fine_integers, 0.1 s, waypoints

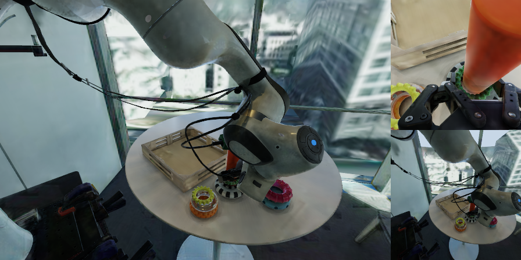R 601 -139 55, 18 63 -75, 95 -31 -3, 62. Camera 207 -444 489, 55 69 -47, 78 -62 0
60098,-13899,5542,-21058,-15066,-7620,6176

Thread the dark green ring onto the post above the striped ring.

60231,-14140,4792,-21144,-15264,-7825,8093
